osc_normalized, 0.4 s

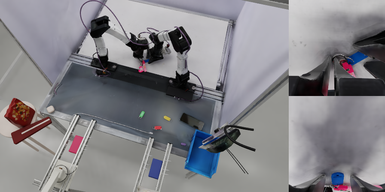R 149 -12 11, -13 17 -98, -82 -57 1, 44. L 136 55 17, 42 -8 -90, 6 -99 12, 5. Camera -797 -288 1351, 42 14 -89, 30 -95 -1

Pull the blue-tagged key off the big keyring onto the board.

[0.000, 0.000, 0.000, 0.010, -0.008, 0.005, 1.00, -0.004, 0.000, -0.001, -0.003, -0.003, -0.001, 1.00]
